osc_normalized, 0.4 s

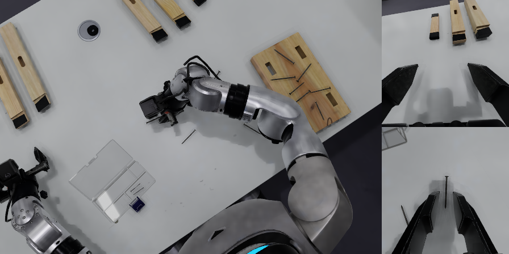R 318 -42 17, 8 48 -87, 98 -18 -1, 22. L 415 278 33, 85 -1 -53, -8 -99 -10, 85. Camera 142 -9 773, 14 -10 -98, -58 -81 0

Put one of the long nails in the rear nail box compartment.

[0.001, 0.002, -0.037, -0.002, 0.001, -0.003, 0.90, 0.000, 0.000, 0.000, 0.000, 0.000, 0.000, -1.00]
